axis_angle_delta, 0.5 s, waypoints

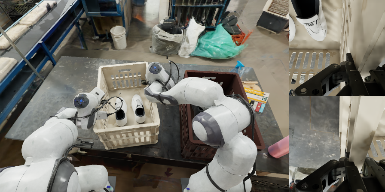R 641 -10 274, 47 6 -88, -13 99 0, 14. L 472 332 270, 55 8 -83, -15 99 0, 14. Camera -113 -7 1112, 61 3 -79, 2 -100 -2

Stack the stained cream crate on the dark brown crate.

right position: 0.5 0.1 1.9; rotation: -0.09 -0.82 0.56 1.7; gripper: 0.0
left position: 0.7 0.0 1.7; rotation: -0.03 -0.95 -0.30 1.5; gripper: 0.0
